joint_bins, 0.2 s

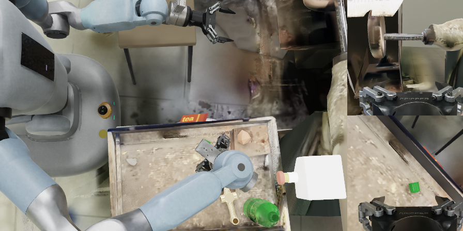R joints -141 -48 95 71 16 27 -67, 540 -225 554, -8 22 -97, 64 76 12, 104. L joints 51 -82 -30 -97 -7 27 6, 663 208 570, 96 -14 -26, -14 -99 2, 104. Camera 421 -296 1656, 1 18 -98, 100 -5 0

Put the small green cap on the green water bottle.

126 113 125 121 122 137 127 255 128 128 128 128 128 128 128 255
